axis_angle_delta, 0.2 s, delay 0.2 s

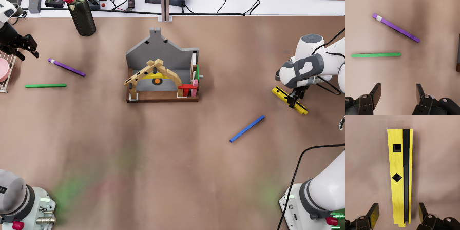R 434 -582 37, -20 -19 -96, 70 -72 -1, 67. L 519 536 261, 1 -25 -97, 1 -97 25, 59. Camera -188 0 1147, 45 -2 -89, -1 -100 1

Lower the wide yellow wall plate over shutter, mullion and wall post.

right position: 0.4 -0.2 -2.0; rotation: 0.65 -0.46 -0.60 1.0; gripper: 6.6
left rotation: -0.40 0.74 0.53 0.2; gripper: 6.0
